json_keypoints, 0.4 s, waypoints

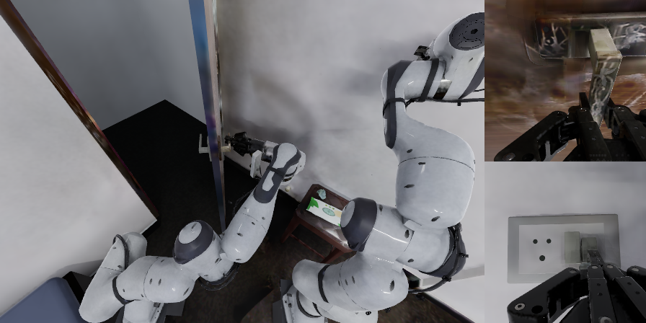R 640 -651 815, 75 -51 -43, 56 83 0, 0. L 530 47 469, 29 96 0, 0 0 100, 18. Camera -92 -47 1074, 64 2 -77, 8 -100 3
{"right": {"points": [550.4, -590.6, 865.8, 634.6, -659.8, 814.6, 645.8, -643.2, 814.5]}, "left": {"points": [495.4, -67.6, 469.2, 529.7, 47.4, 488.5, 529.7, 47.4, 450.1]}}

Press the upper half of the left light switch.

{"right": {"points": [558.3, -595.7, 859.7, 642.7, -664.8, 808.7, 654.1, -648.0, 808.7]}, "left": {"points": [495.7, -67.7, 469.1, 529.7, 47.4, 479.5, 529.7, 47.4, 459.1]}}
